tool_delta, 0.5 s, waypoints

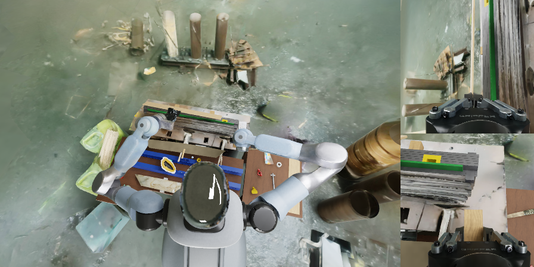R 199 1151 547, 4 93 37, 99 0 -12, 32. L -134 1033 689, 42 61 67, -14 78 -61, 3. Camera 1794, -1 88 47, 100 2 0

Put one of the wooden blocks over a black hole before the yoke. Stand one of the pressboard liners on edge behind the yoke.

R518351527498500508468 L503447585440500482497
